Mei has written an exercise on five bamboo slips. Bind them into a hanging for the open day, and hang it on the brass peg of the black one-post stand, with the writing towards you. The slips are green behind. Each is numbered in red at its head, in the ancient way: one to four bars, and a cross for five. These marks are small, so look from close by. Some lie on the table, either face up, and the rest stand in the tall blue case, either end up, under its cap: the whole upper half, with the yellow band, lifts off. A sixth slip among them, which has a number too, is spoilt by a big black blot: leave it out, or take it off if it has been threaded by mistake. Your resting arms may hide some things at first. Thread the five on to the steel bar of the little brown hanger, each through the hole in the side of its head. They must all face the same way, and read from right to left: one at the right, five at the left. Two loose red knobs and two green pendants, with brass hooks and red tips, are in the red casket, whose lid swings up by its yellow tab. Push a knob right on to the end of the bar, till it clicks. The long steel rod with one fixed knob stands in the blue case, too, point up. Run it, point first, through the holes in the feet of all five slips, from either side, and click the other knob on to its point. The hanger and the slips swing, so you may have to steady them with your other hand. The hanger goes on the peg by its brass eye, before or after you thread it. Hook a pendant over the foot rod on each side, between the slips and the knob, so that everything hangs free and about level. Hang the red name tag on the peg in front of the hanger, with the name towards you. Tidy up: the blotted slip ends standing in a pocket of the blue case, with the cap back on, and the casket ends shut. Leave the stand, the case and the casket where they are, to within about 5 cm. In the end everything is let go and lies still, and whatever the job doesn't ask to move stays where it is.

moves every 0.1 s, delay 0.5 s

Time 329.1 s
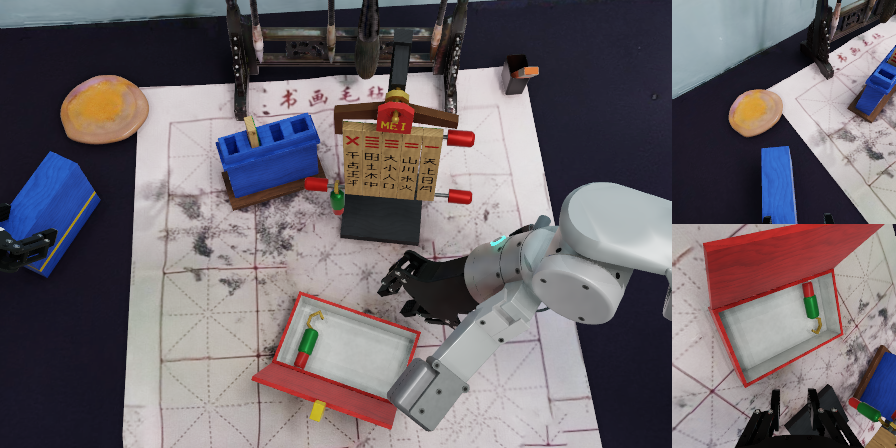C566 R513688312454588516426453547025e616613269 L421680330528576558589501455051e386607215

R487502495500495497500 L502493505
R489504495500496496500 L502492505
R487503495500496496500 L503492504
R490503496500496496500 L503493504
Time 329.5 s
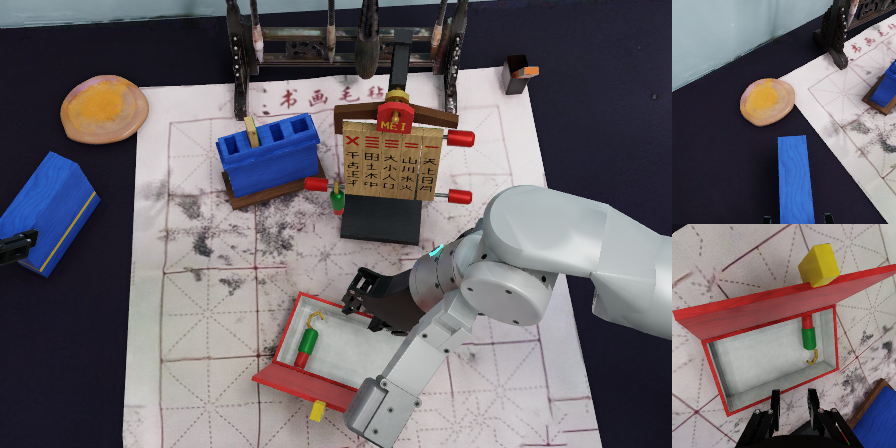C566 R505690308461592512417460540025e606614274 L417681330527578557590501457051e387607216

R492503497500497497500 L502493504
R493503497500497497500 L502493505
R494503497500497497500e488491506 L502493505
R494502497500498497500e488490506 L502493504
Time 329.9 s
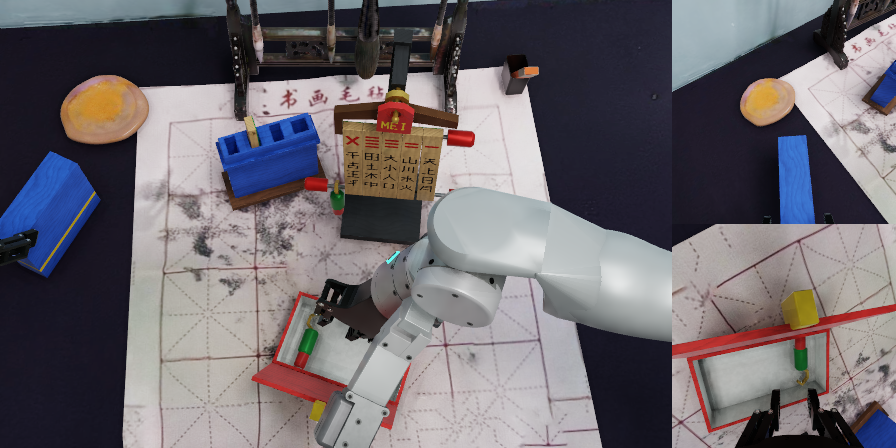C566 R499691305466593509413465534025e598614278 L417681330527578557590501457051e387607216

R495501498501498497500 L502493504
R497502498 L502493505
R500502499 L502493505
R501502500 L502493504
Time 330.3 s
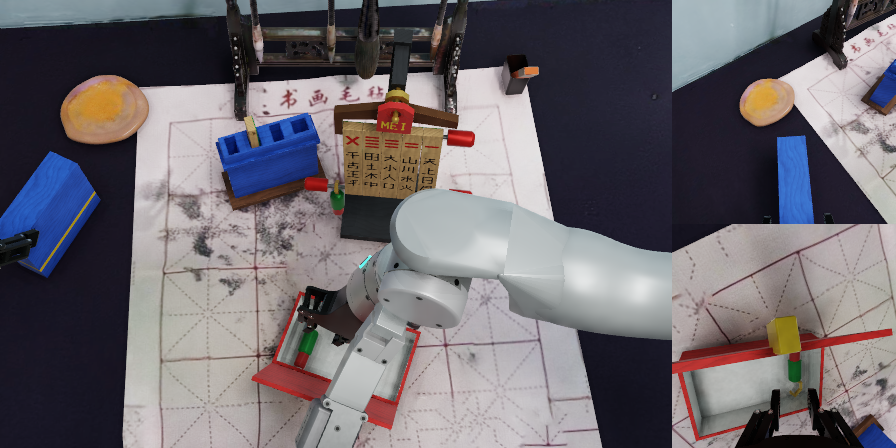C566 R496692304469595508410468530025e593613280 L417681330527578557590501457051e387607216

L503493504
L503493504
R502501500 L502493505
R502501500 L502493505
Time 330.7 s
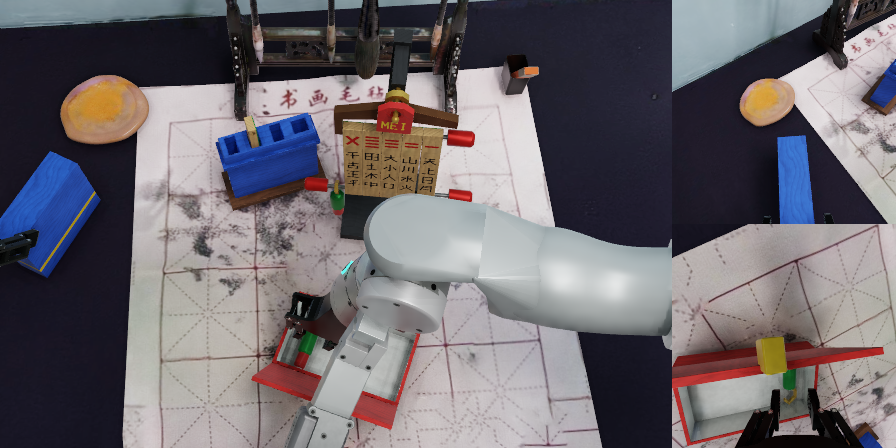C566 R494692303471595507409470528025e590611281 L417681330527578557590501457051e387607216

R501501500 L502493504
L503493504
L503493504
L502493505
L502493505
L502493504
L503492504
L503493504
L502493505
L502493505
L502493505
L503493504
L502492504
R498507501 L502492504
R497513502 L502493505
R497515499 L502493505
R497513498 L502493504
R498508498 L503492504
R498506499 L503493504
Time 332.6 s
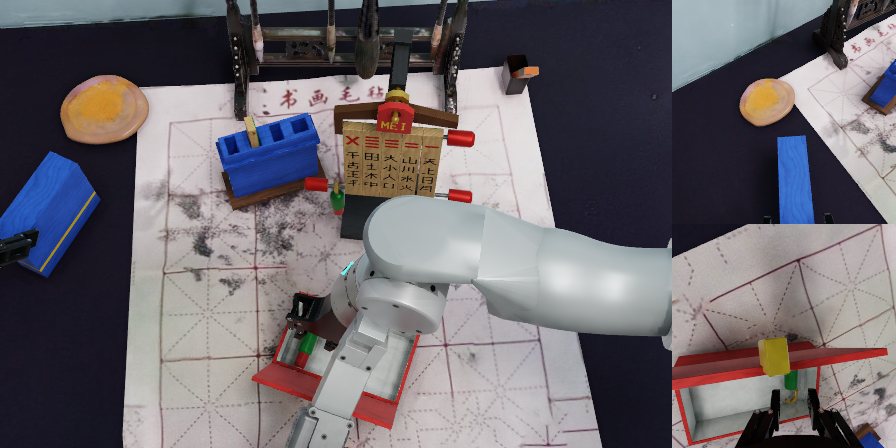C566 R494692303472596508409470528025e589611281 L417681330527578557590501457051e387607216

R498507499 L502493505
R497508499 L502493505
R497508498e495499501 L502493505
R498506498 L503492504
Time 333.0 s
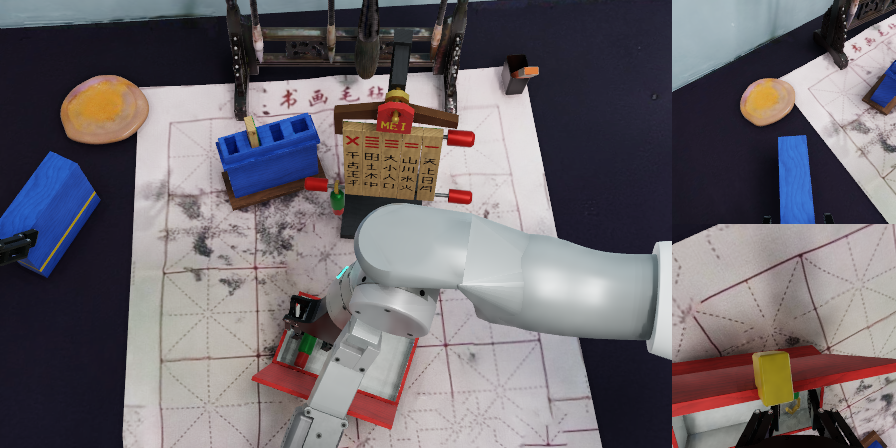C566 R493697304472596508409471528025e588613281 L417681330527578557590501457051e387607216

R499502500 L503492504
L502493505
R500502499499500500484 L501493505
R501503499499500500484 L502493505
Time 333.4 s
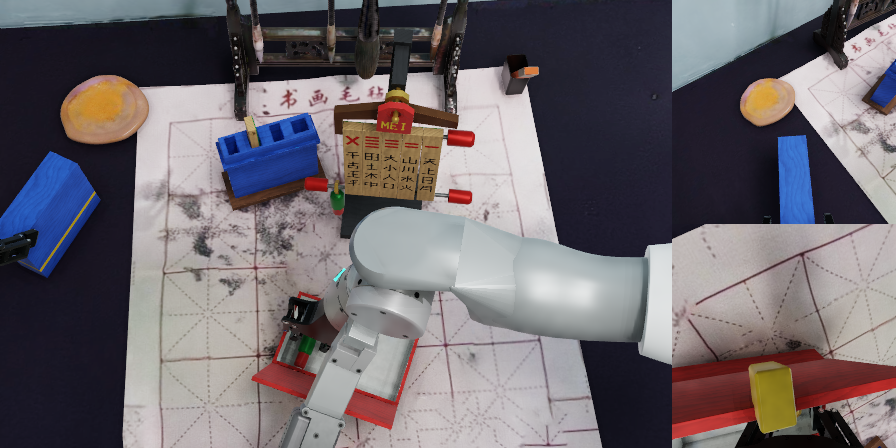C566 R492700304472596508409471528025e586614281 L417681330527578557590501457051e387607216

R500503499499500500481 L503492504
R499502498500499500485 L503492504
R500502498500499500485 L502493505
R500502497499500500485 L502493505
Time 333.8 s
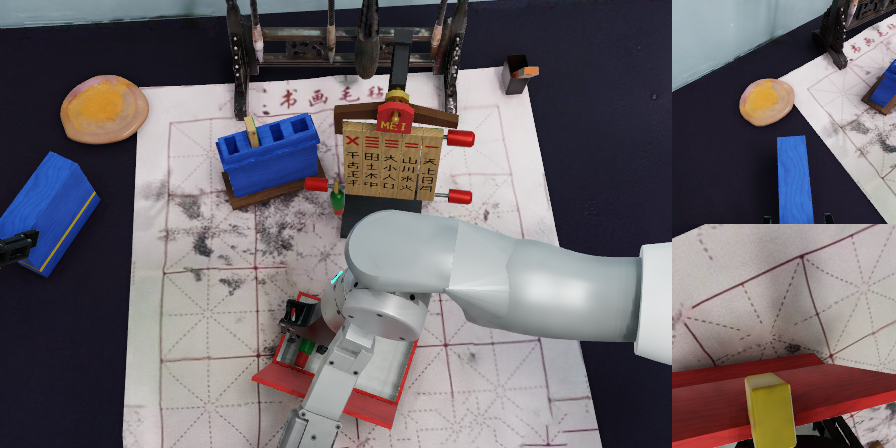C566 R492700304472596508409471528022e586613281 L417681330527578557590501457051e387607216

R500502497 L502493505
R500502498 L502493504
R500502498 L502492504
R500502498 L502493505
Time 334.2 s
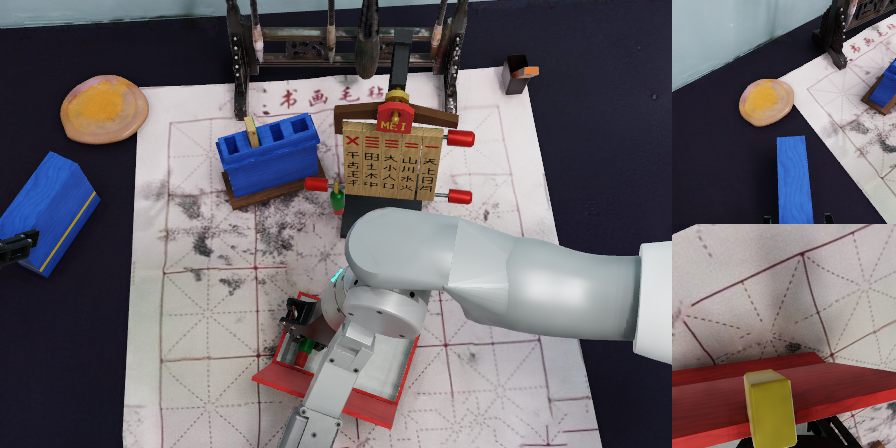C566 R492701305472596508409471528015e585613281 L417681330527578557590501457051e387607216

R500502498 L502493505
R500502498 L502492504
R500502498 L503492504
R500502498 L503493505
R500502498 L502493505
R500502498 L502493505
R500502498 L502492504
R500502497 L502492504
R500502497 L502494504
R500502497 L501494504
R500502498 L501494504
R500502498 L502494504
R500502498 L502494503
R500502498 L502496502
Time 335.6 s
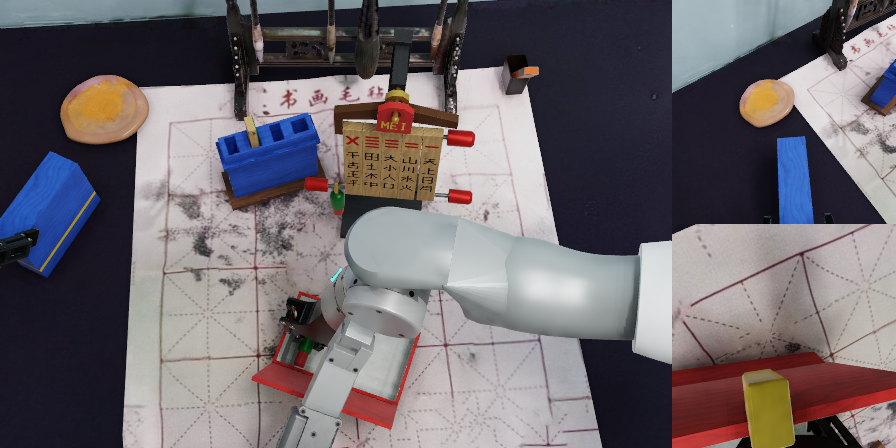C566 R492701305472596508409471528015e585613281 L417681330527578557590501457051e387607216

R500502498 L501497502
R500502498 L501497502
R500502498 L501497502
R500502498 L501497502
R500502498 L501497502
R500502498 L501497502
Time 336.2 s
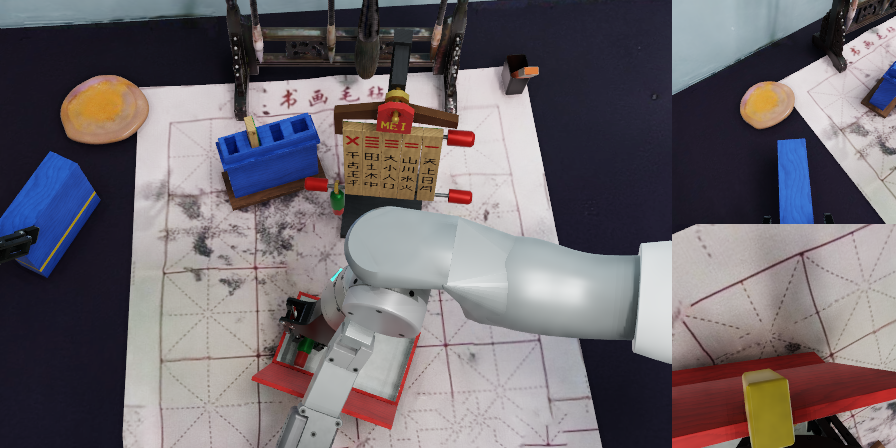C566 R492701305472596508409471528015e585613281 L417680331527577558590501457051e387607216

R500502498 L501497502
R500502498 L501498501
R500502498
R500502498
R500486498
R500471498
R512467503501495501490
R525475504501490501490
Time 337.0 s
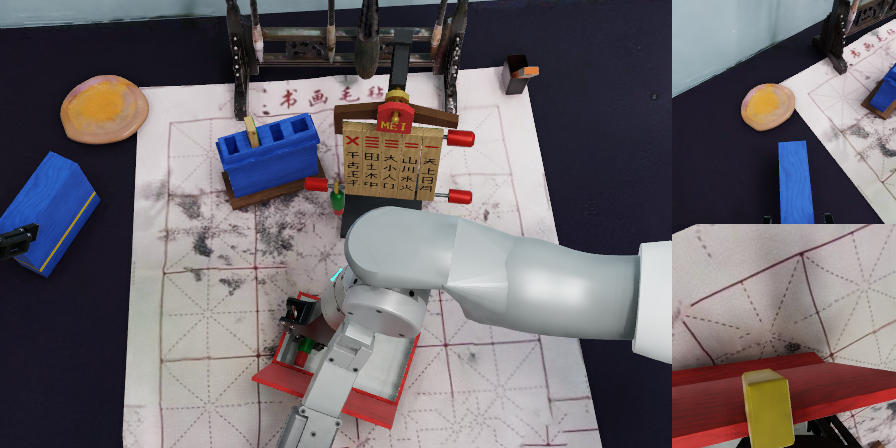C566 R492701305472596508409471528015e586613281 L418679331527577558590501457051e387607216

R524485505501493500490
R525493505501492500490
R532498503501486500490
R527499505501490500490
R525499504500490500490
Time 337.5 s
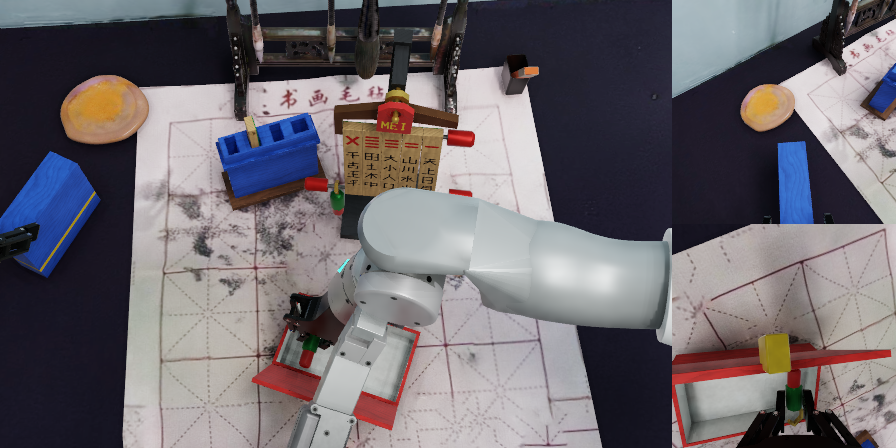C566 R495692303472596505407471523015e589609281 L418679331527577558590501457051e387607216

R529500502500484501490
R534502504501484500490
R533503505501484500490
R530502504501483500490
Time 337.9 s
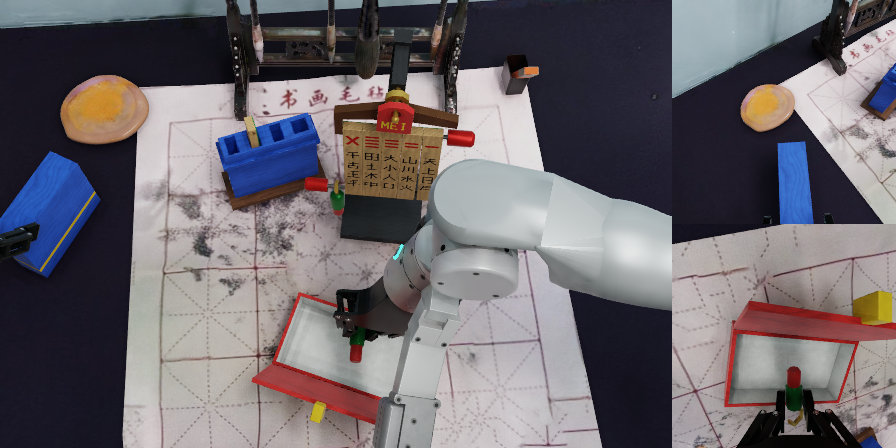C566 R506690304471596501405471508015e599605279 L418679331527577558590501457051e387607216

R531502504501484500490
R529502503500484500490
R528502503500484500490
R525502503500484500490
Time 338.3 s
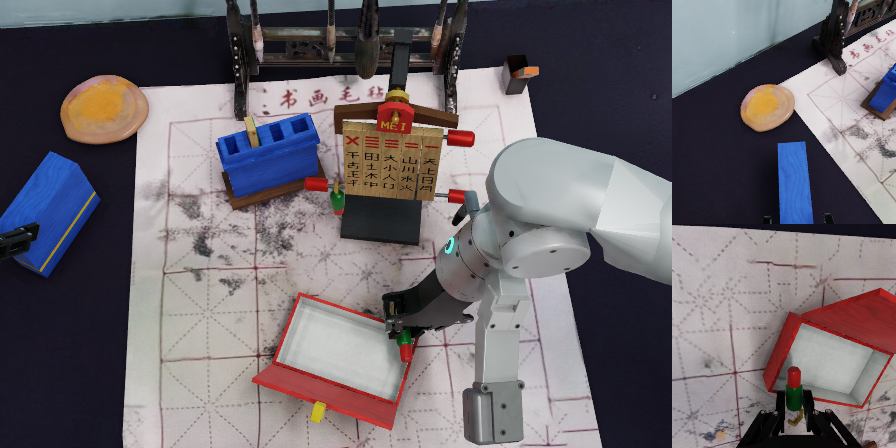C566 R518691304471596493406471485015e606604277 L418679331527577558590501457051e387607216

R524503502500484500490
R522503501500483500490e503494499
R521503500500483501490e498476505
R523500503501483499490
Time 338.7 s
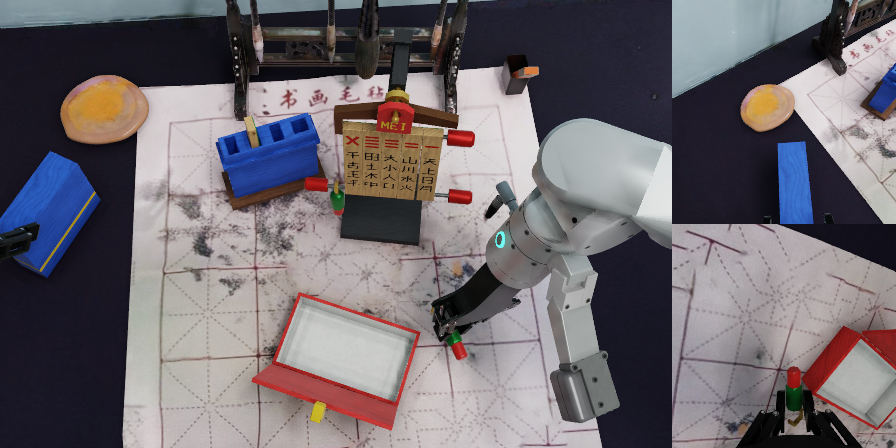C566 R530693305474596486413471461015e611603274 L418679331527577558590501457051e387607216

R523500504501482499490
R521500502500482499490
R520501502500483499490e490472507
R518501503501484500490e488468507
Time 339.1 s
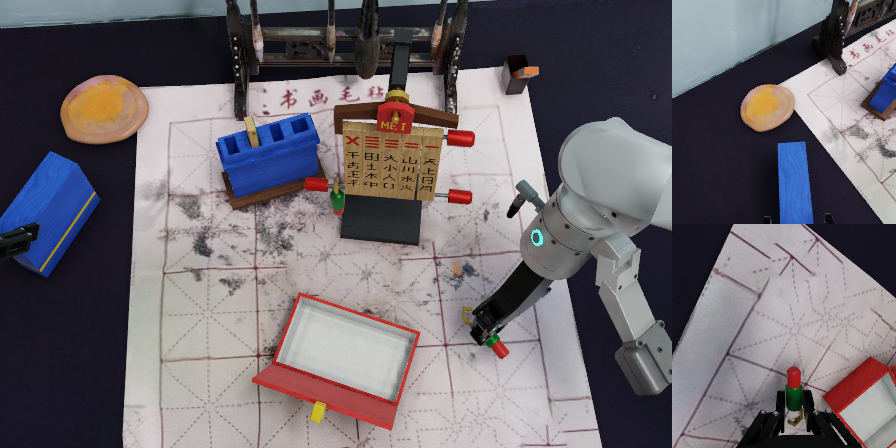C566 R539695304477595480426470440015e612603273 L418679331527577558590501457051e387607216

R519499504502486498490
R515499503501489499490
R507499502500494500490
R506499502501496500490
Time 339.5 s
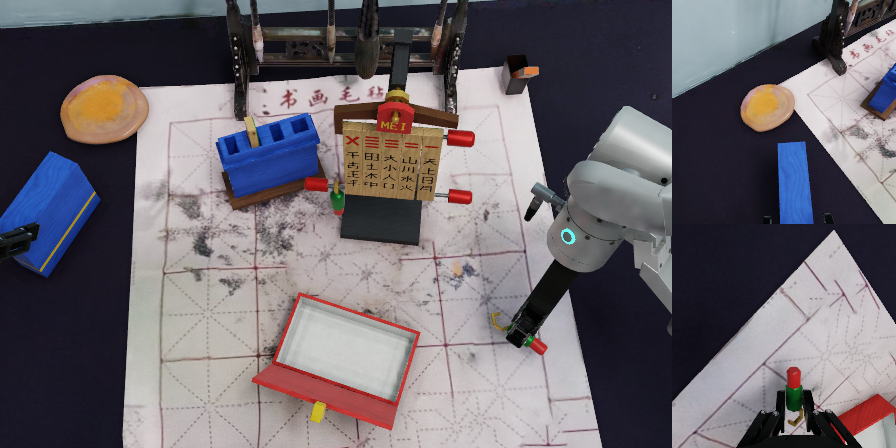C566 R548696305483595474445469423015e611596275 L418679331527577558590501457051e387607216

R505499502501494500490
R507499501500493500490
R507499502500493500490
R507499502501494500490
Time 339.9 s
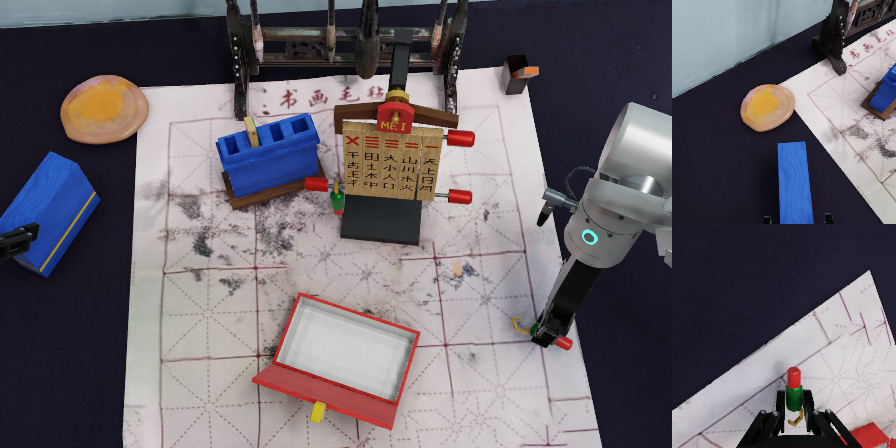C566 R555697305489595472459470414015e608588277 L418679331527577558590501457051e387607216

R505499502501495500490
R502499501
Re503504499
R499498501e504505499
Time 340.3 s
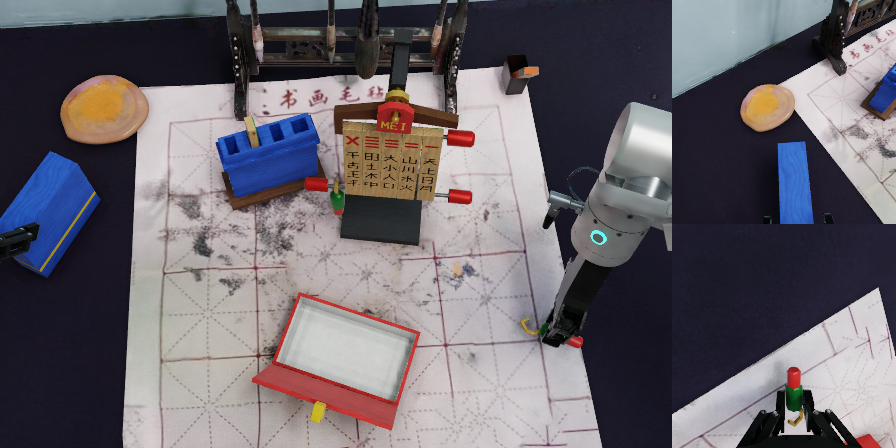C566 R557697305491595471467470410015e607587277 L418679331527577558590501457051e387607216

hold
hold
hold
hold
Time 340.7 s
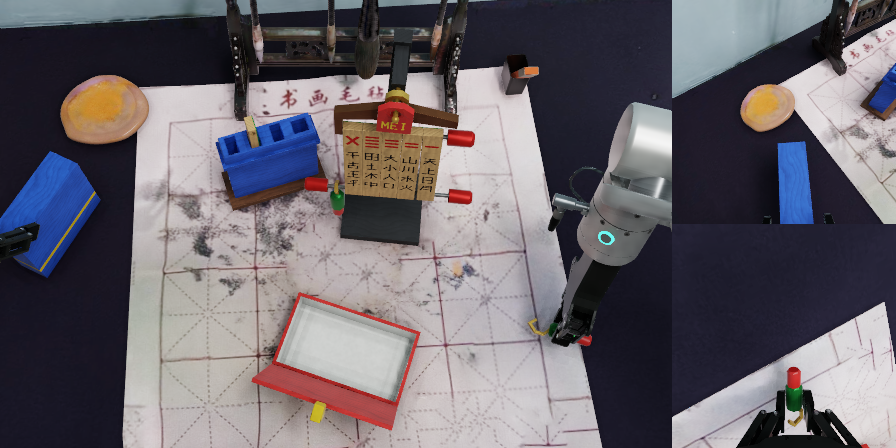C566 R559697306493596472472471408015e606586277 L418679331527577558590501457051e387607216

R499504500
R498508500
R498509500500501500490
R497507500
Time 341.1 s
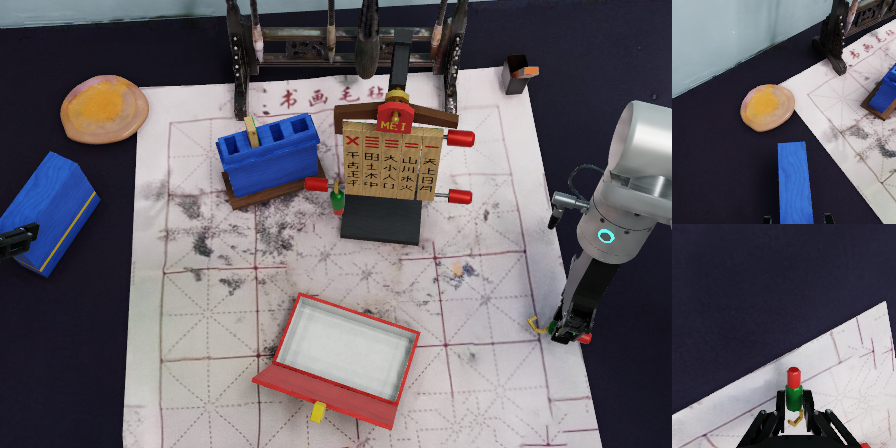C566 R559697306493596472472471408015e607587277 L418679331527577558590501457051e387607216

R497506501
R498506501e502509499
R499507500e503510499
R499505499
R500502501
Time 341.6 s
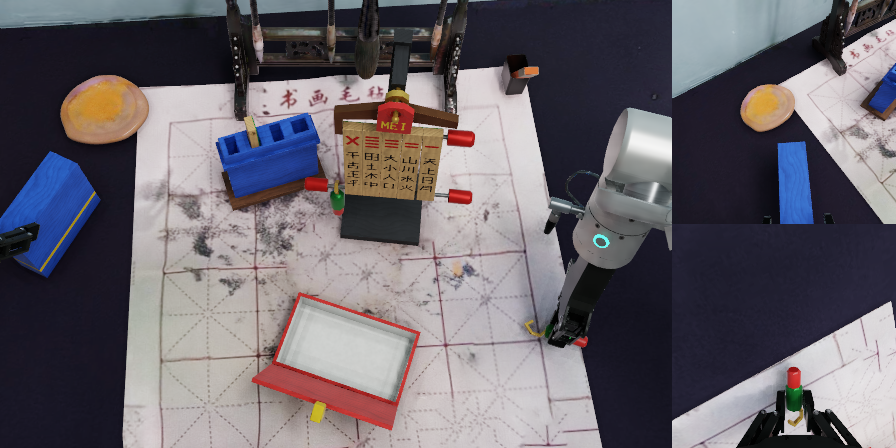C566 R559699306493596472472471409015e607589277 L418679331527577558590501457051e387607216

hold
R500500501500500501514
R500500500500500501507
hold
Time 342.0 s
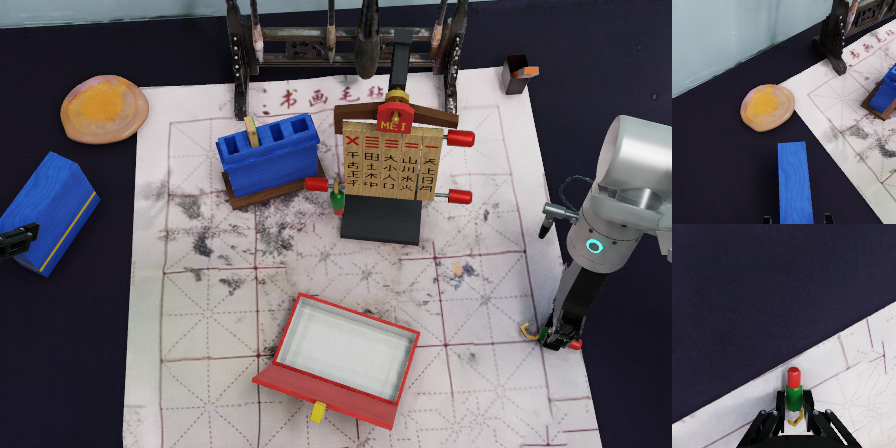C566 R558702306493596472472471409015e607592277 L418679331527577558590501457051e387607216

hold
hold
hold
hold
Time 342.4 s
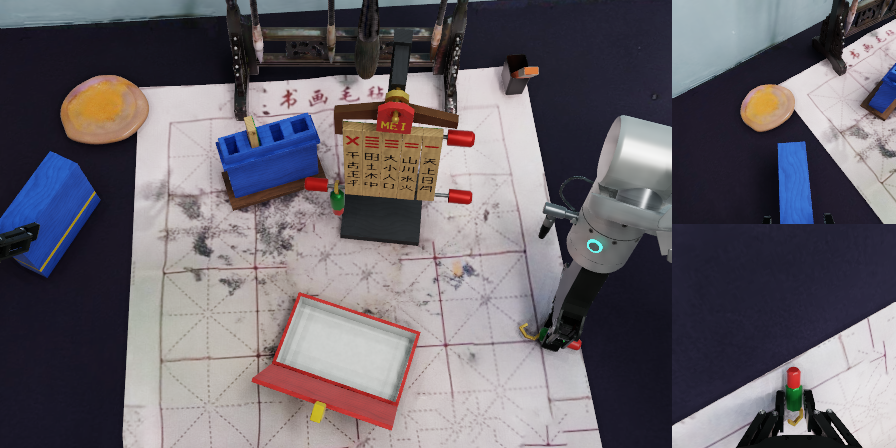C566 R558702306492595471472470409020e607592277 L418679331527577558590501457051e387607216

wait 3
R501481502500501500500
R502462503500502500500
R501469497501510499500
R501486486500517497500
R500496480499518498500
R499499482499518499500
R500500486498519499500e514504489
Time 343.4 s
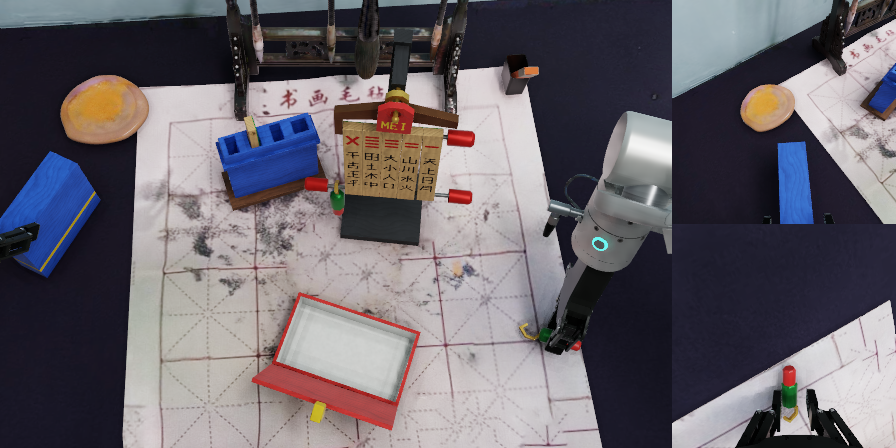C566 R558698305492595471471470409022e609591276 L418679331527577558590501457051e387607216

R500500490498519498500e507494494
R502498496499518497500
R501498497499518497500
R500499498499518497500
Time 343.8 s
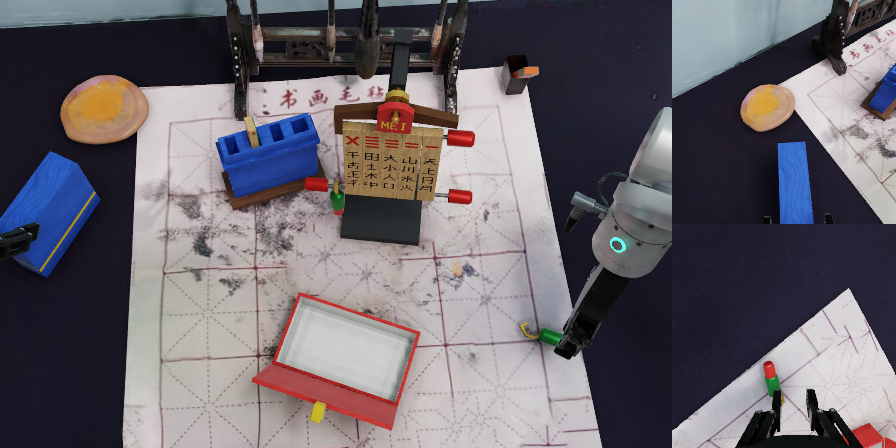C566 R559692301489596474449472418022e616590271 L418679331527577558590501457051e387607216

R500499499500518497500e496479501
R501499501500518497500e496479501
R503498503499517497500
R501498503499518497500
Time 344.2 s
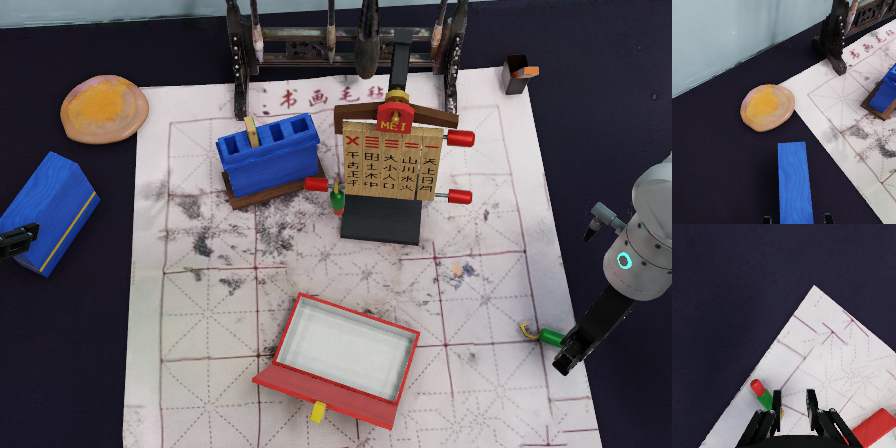C566 R559692297485596475428472437022e621590268 L418679331527577558590501457051e387607216

R500499503500518497500
R499499502500517497500e506504495
R500499502499517497500e508508494
R498500501499518499500
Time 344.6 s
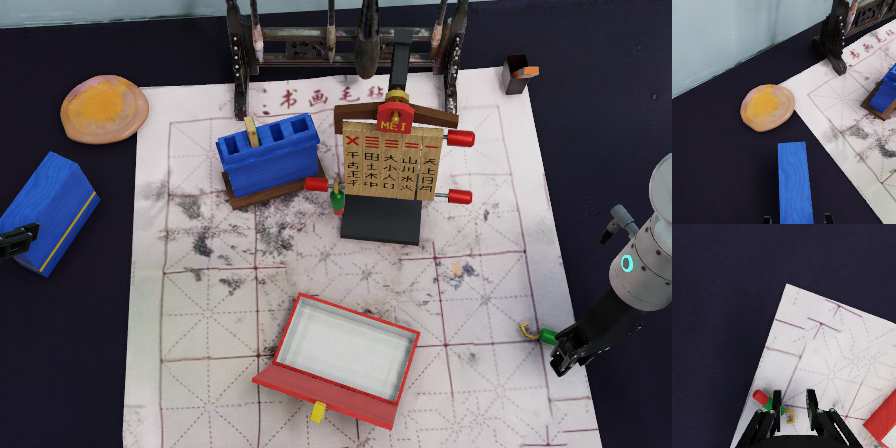C566 R559693297482596479412475460022e621585268 L418679331527577558590501457051e387607216

R499500502499519498500
R499500502499518498500
R499499504499518498500e507508495
R500499503499518498500e508510494
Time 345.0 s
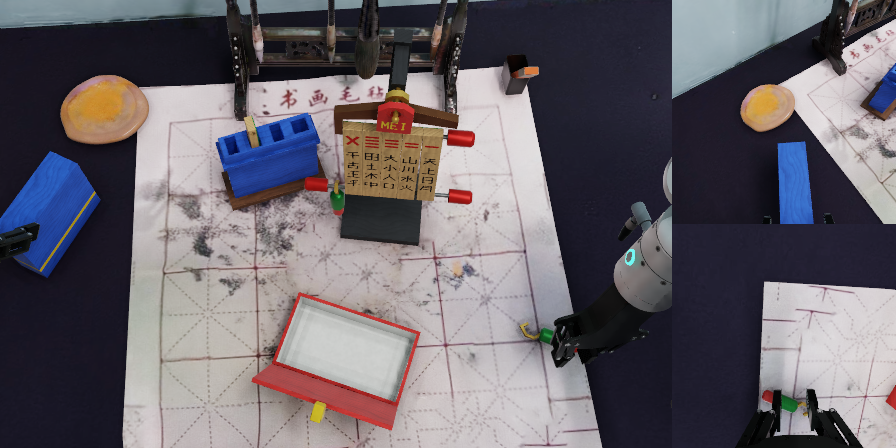C566 R559693298482597483403480486022e622583267 L418679331527577558590501457051e387607216

R498500501499518498500
R498500501499518498500
R498499502499518498500
R499500502499518498500
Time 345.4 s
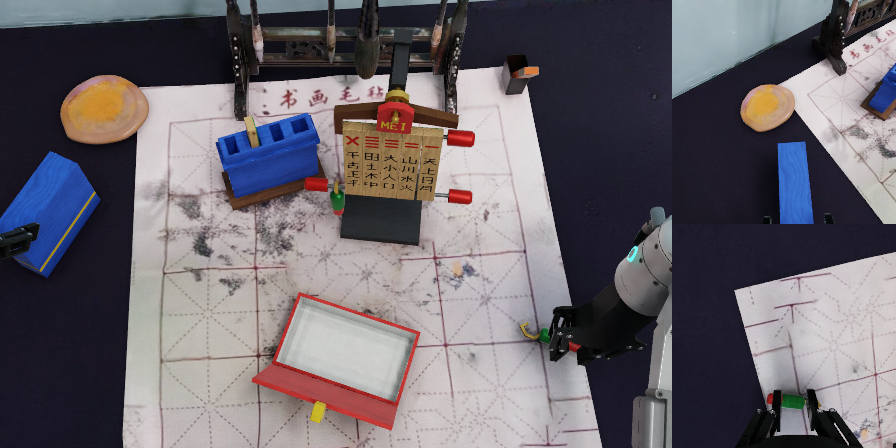C566 R559693299481597487402483514022e623585265 L418679331527577558590501457051e387607216

R498500503499518498500
R499500503499518498500
R498499503500517498500e502507498
R498499502499517498500e502507499
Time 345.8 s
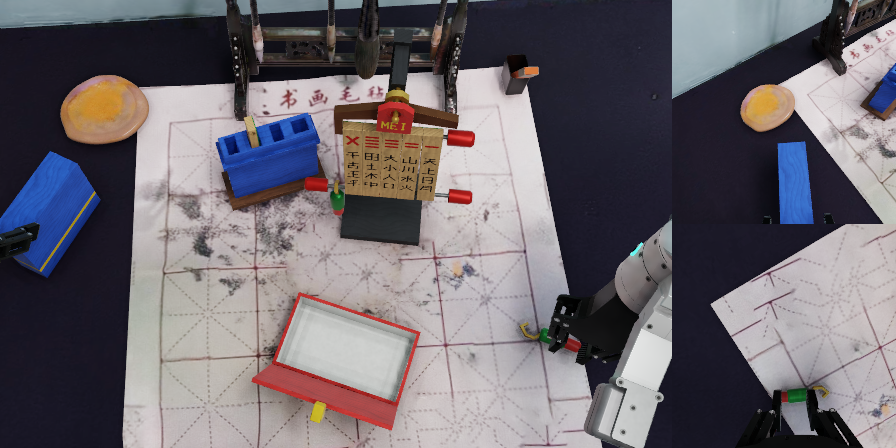C566 R559693300482598491410487541022e625587264 L418679331527577558590501457051e387607216

R497500501499518498500
R498500503499518498500
R497500502499518498500
R498500503500518498500
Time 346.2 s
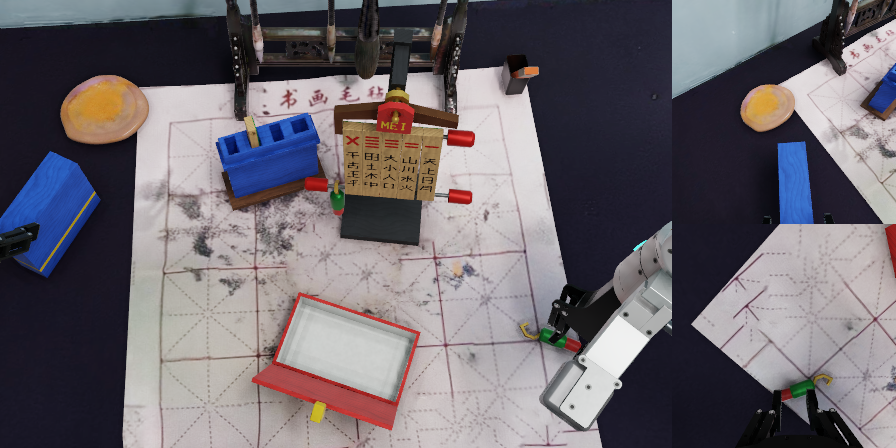C566 R559693302484599495424491564022e625587264 L418679331527577558590501457051e387607216

R497500503500517498500
R498500503499518498500
R497500503499518498500
R498500504499518498500
